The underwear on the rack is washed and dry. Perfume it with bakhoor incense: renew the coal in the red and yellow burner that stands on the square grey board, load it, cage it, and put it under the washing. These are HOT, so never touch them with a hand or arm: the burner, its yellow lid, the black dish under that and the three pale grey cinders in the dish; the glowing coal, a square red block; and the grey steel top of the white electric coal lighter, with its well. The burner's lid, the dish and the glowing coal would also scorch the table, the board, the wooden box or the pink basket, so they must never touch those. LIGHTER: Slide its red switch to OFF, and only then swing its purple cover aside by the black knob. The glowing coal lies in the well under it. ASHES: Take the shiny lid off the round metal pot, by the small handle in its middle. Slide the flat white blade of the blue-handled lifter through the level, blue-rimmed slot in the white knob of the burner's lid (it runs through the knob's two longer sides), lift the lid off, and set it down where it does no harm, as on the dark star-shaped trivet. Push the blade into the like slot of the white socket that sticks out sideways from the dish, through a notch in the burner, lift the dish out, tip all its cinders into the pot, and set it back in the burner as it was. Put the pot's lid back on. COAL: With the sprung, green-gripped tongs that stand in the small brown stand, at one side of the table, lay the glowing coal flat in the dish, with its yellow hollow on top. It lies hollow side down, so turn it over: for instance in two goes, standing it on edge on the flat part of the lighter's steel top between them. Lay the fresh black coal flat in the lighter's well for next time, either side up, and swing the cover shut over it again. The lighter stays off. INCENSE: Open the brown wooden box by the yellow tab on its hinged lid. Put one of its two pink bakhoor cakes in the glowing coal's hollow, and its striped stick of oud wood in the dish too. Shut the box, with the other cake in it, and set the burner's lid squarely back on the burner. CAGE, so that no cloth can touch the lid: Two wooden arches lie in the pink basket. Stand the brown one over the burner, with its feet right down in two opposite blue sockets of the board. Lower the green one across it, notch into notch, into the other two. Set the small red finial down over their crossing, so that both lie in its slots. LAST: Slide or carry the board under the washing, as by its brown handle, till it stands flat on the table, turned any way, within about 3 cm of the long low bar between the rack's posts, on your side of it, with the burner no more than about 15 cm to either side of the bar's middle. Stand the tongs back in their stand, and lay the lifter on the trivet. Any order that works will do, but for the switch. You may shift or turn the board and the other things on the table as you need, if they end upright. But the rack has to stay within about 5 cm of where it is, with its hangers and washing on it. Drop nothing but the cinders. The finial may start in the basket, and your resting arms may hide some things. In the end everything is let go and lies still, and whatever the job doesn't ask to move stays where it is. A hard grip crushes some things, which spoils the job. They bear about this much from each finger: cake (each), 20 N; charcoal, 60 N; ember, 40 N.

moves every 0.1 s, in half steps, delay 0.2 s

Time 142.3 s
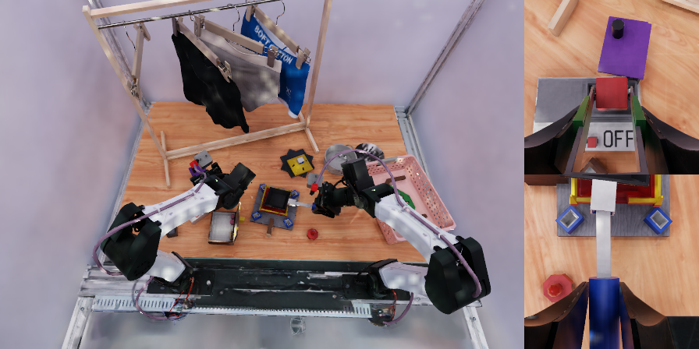C560 R540719346428567520523496597026 L451713367443546568577501564045

R499506533517506497490
R499502530517506497490
R499500530517506497490
R500498528517506497490
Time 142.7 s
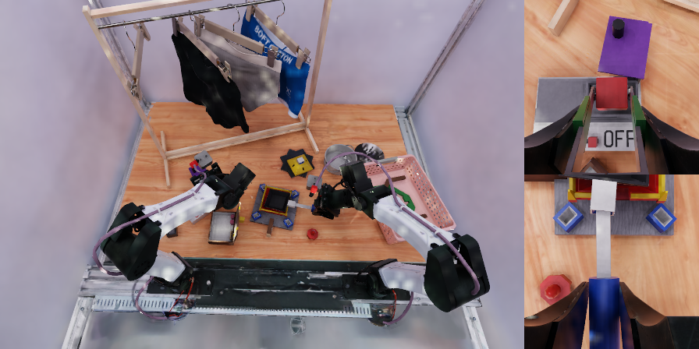C560 R540721346428567519523496597026 L451713367443546568577501564045

R500498528517506497490
R501500527517506497490
R500498525514504497490
R499494521513504499490
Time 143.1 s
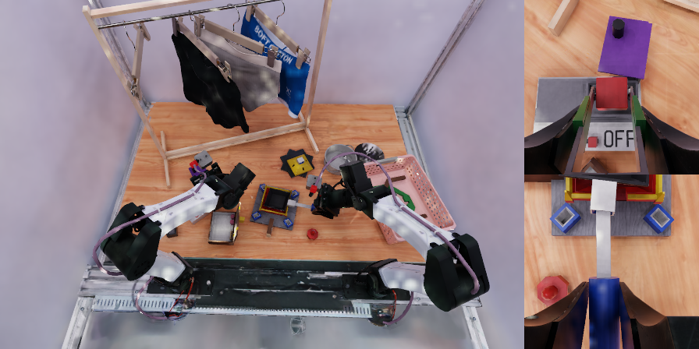C560 R541722348429567522524493597026 L451713367443546568577501564045

R497490517511502500490
R497492511507502501490
R499494504
hold
